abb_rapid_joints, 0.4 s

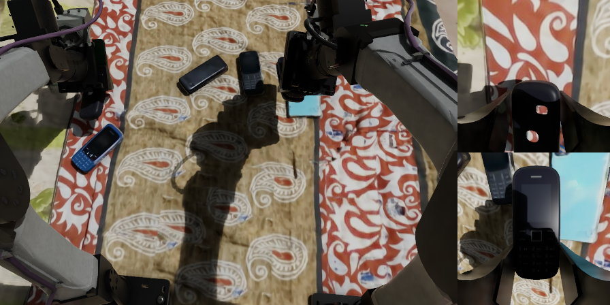R joints 15 107 81 -34 -9 17, 412 -81 87, 44 27 -85, 7 -96 -27, 48. L joints 17 109 71 -19 7 9, 427 346 38, 56 5 -83, 10 -100 1, 53. Camera 57 -2 646, 35 6 -94, 8 -100 -4
T_ROB_R: MoveAbsJ [15.1,107.1,81.0,-33.7,-8.7,17.2], vmax, fine, tool0;
T_ROB_R: g_MoveTo 47.6;
T_ROB_L: MoveAbsJ [17.1,109.2,71.3,-18.6,6.8,9.4], vmax, fine, tool0;
T_ROB_L: g_MoveTo 53.1;

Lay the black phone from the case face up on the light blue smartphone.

T_ROB_R: MoveAbsJ [15.9,109.6,74.6,-18.3,5.9,10.8], vmax, fine, tool0;
T_ROB_R: g_MoveTo 2.6;
T_ROB_L: MoveAbsJ [18.6,110.2,68.9,-5.9,13.0,13.4], vmax, fine, tool0;
T_ROB_L: g_MoveTo 12.7;
